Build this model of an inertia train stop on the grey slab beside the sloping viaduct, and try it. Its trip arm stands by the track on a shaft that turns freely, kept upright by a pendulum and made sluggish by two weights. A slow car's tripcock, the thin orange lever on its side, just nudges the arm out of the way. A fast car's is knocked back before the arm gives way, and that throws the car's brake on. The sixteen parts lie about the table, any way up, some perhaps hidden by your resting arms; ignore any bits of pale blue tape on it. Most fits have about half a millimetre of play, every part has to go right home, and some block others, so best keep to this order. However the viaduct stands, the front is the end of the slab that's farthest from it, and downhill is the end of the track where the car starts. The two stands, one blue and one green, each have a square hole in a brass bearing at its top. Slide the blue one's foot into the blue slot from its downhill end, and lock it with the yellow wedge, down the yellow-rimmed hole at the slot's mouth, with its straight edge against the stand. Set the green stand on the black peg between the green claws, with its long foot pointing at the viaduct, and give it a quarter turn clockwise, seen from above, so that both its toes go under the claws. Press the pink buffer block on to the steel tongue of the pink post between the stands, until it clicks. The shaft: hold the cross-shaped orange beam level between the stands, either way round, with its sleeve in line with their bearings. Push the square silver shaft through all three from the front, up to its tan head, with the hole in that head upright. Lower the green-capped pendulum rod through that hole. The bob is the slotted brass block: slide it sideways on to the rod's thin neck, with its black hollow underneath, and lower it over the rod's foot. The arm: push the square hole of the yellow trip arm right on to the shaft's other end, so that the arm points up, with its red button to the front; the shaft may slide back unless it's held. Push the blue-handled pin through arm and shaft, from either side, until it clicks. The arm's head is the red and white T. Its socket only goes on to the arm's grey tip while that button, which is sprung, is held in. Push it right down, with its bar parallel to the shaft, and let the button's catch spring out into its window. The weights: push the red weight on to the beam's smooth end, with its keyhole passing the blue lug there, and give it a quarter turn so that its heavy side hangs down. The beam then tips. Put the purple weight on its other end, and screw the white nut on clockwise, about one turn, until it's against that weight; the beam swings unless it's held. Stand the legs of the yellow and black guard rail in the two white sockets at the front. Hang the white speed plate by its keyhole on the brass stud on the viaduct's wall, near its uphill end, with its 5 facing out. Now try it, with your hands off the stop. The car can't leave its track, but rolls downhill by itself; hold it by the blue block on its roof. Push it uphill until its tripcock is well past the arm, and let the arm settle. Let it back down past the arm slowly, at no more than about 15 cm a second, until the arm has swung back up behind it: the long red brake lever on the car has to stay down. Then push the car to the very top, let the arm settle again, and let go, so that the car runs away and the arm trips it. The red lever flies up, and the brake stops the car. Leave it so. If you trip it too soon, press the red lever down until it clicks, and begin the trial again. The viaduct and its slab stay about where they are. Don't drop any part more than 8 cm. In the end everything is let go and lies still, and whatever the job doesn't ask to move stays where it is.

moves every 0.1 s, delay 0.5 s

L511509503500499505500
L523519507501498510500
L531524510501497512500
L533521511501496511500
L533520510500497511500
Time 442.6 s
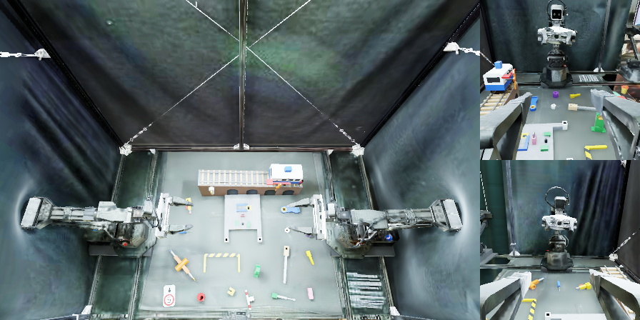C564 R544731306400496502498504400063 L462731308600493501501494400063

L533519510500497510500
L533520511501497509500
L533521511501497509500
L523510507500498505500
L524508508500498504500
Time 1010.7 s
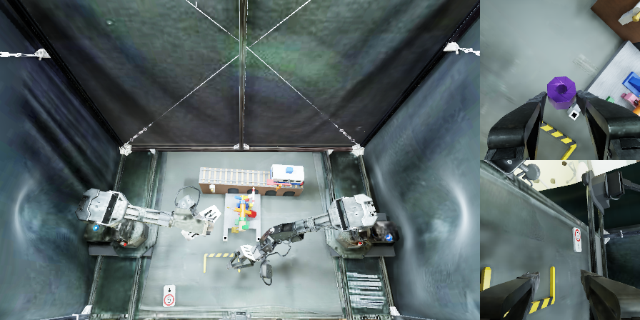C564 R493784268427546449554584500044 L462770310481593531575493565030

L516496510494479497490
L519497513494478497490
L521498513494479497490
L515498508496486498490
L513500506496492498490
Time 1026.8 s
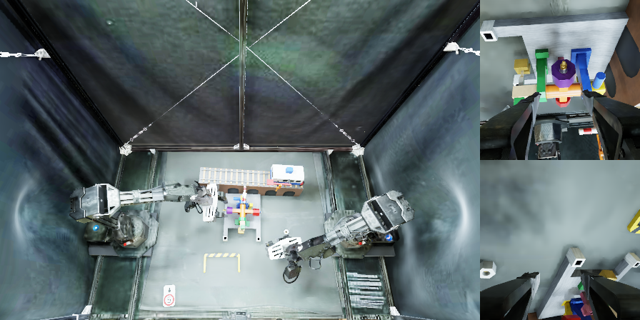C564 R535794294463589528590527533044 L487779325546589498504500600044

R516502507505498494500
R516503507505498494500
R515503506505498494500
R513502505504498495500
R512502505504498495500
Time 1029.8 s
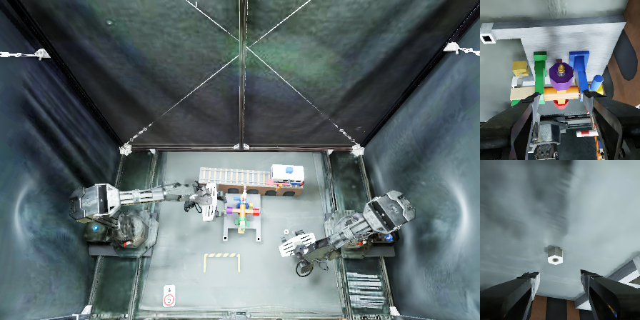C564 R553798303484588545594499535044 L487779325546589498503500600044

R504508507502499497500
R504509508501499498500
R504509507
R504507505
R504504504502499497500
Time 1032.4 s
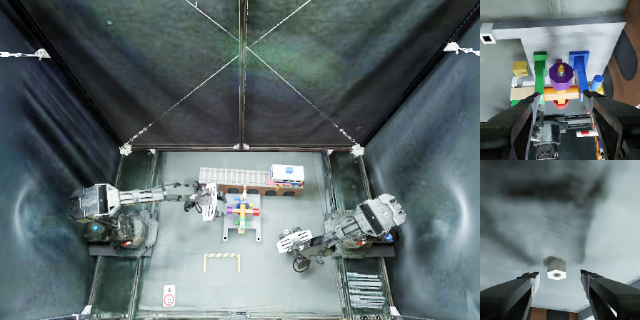C564 R552806307485588545594498535044 L487779325546589498503500600044

R504501502
R503501502
R503501502
R503501502
R503501502
R503501502
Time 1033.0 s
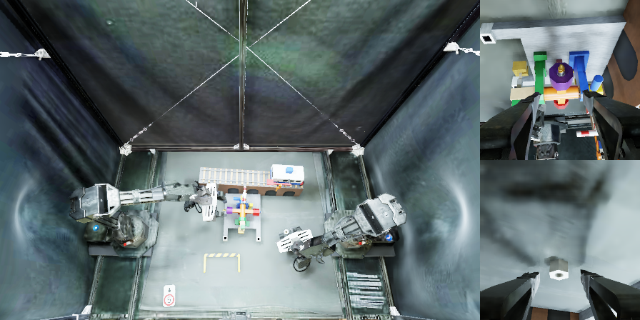C564 R552806308485588545594498535044 L487779325546589498503500600044

R503501502
R502501501
R502501501
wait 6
R500500500500499500464
R500500500500499500464
R500500500500499500478
R500500500500500500490
R500500500500500500490
R500500500500500500490
hold
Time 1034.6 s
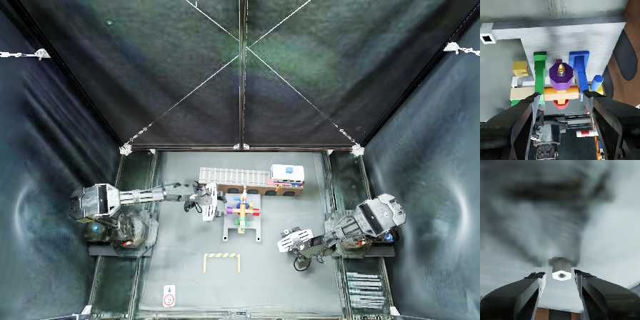C564 R553806308486588546593497536025 L487779325546589498503500600044

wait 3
R496487498
R491474496500498500490
R476472489498496502490
R465476483497494503490
R460481481497493502490
R471487486498495502490
R471490486498495502490
R466491482498493502490
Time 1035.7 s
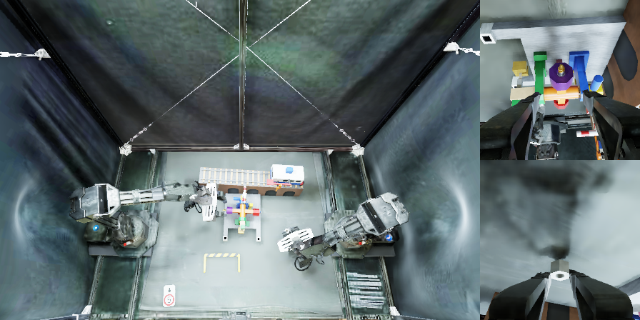C564 R552802308486587547592494538019 L487779325546589498503500600044

R460490479498492501490
R470492483499494501490
R469492482498494502490
R465492479498492502490
R459491476498490503490
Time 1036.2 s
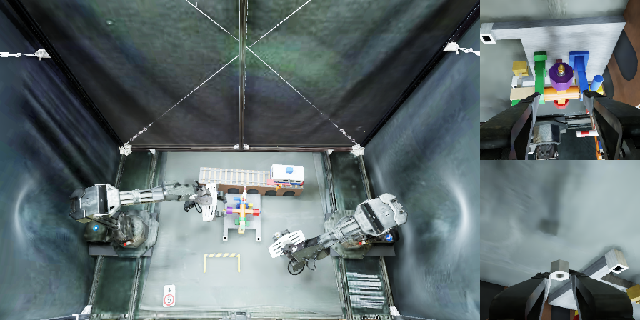C564 R540797302481588543588496547019 L487779325546589498503500600044

R469493481499493502490
R468493480499493503490
R464493477498491503490
R459492474498490503490
R469492479498493503490
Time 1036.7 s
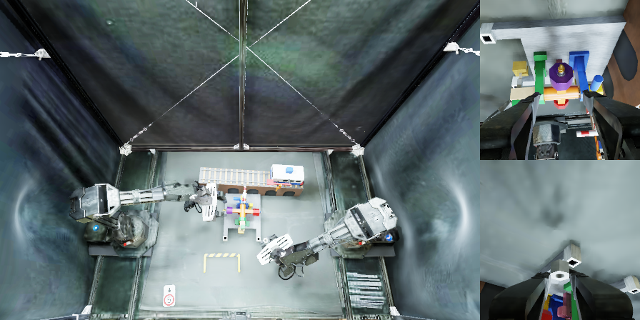C564 R526795296477589540582496557019 L487779325546589498503500600044

R469493478498492503490
R464494477499491503490
R459495473499489504490
R469494478498492504490
R469495478498492504490
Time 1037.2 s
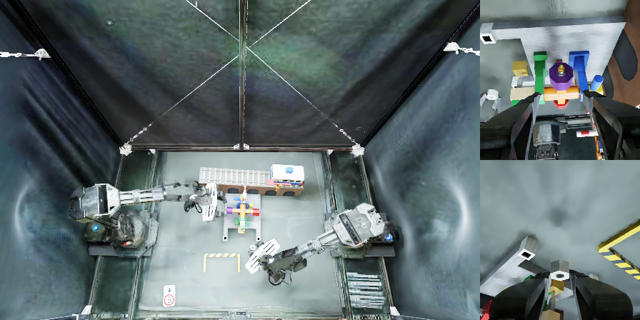C564 R513794288472589537575496566019 L487779325546589498503500600044

R464496475498490504490
R462497473499490504490
R469495477499492504490
R475496479499493504490
R478498482498494504490
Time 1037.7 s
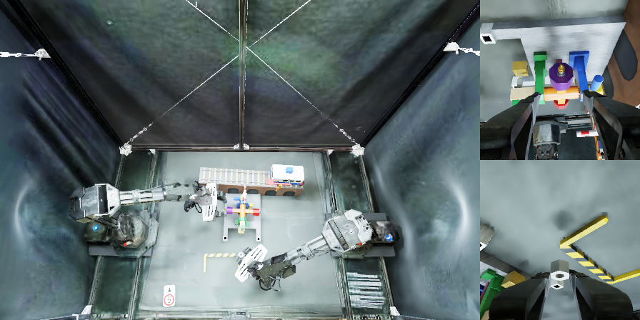C564 R501795281467588533566497575019 L487779325546589498503500600044

R480499483498494504490
R482497484498495505490
R484495486499496504490
R485493486499496504490
R487493487499497504490
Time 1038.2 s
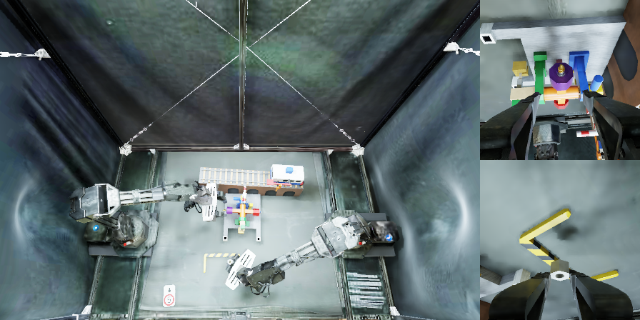C564 R490799275462588529557497582019 L487779325546589498503500600044

R487492488498497504490
R488492487498496504490
R488492488498497504490
R490490490498498504490
R491488491499498503490
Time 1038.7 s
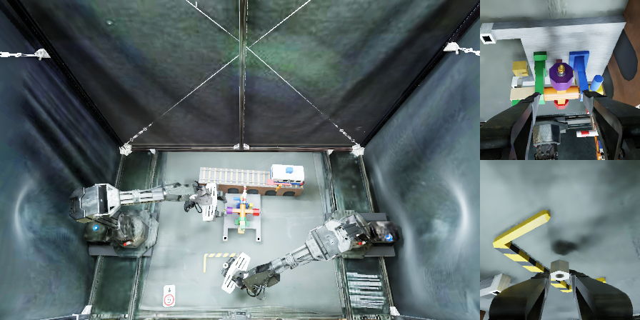C564 R486802272460588527553498585019 L487779325546589498503500600044

R492486492499498503490
R493487492498499503490
R494486492498499504490
R494488493498499503490
R494487493499499503490
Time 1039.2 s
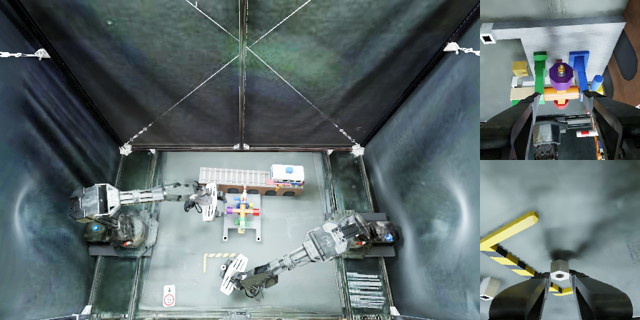C564 R483804270459587526551498586019 L487779325546589498503500600044

R494486493498499504490
R494487492498499504490
R494487492498499503490
R495487494499500503490
R495487494499500503490
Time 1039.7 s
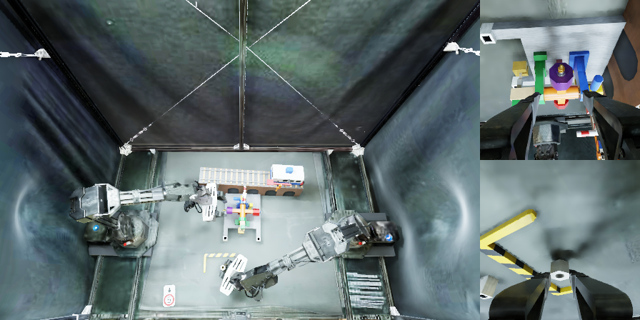C564 R483804270459587526550498586019 L487779325546589498503500600044

R494486493499499503490
R494487492498499503490
R494487492498500504490
R495489494498499504490
R496492495498499503490
R498495497499500503490
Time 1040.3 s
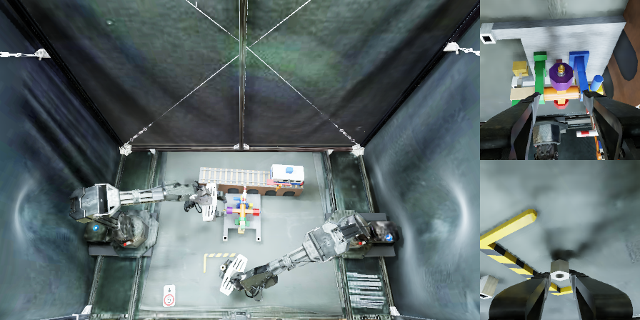C564 R483804270459587526550498587019 L487779325546589498503500600044

R498492497499500503490
R498492497
R497490496498500503490
R496489496498500503490
R496489495498500503490
R496489495
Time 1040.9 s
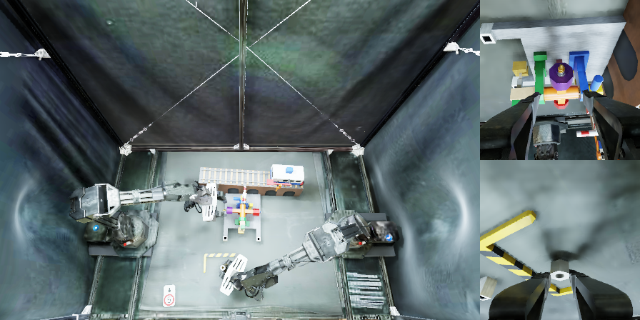C564 R483805270458587526550498587019 L487779325546589498503500600044

R496488496
R496488495
R496489496
R496489496
R496489495
R496489495
R496489496
R496488496
R496489495
R497491496
R497493498
R497493497
R497492498
R496490497
R497491498
R496489498
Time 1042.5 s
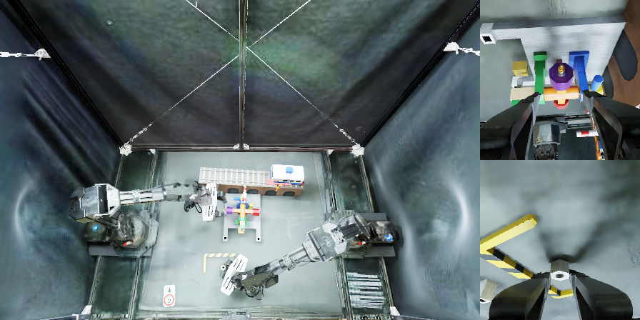C564 R483806270458587525550499587019 L487779325546589498503500600044

R496489497
R496490497
R496490497
R496490497
R496489497
R496489497
R496490497
R496489497
R496490497
R496489497
R496490497
R496489497
R496489497
R496489497
R496489497
R496490497
R497491497
R496490497
R497491498
R497491498
R498492498
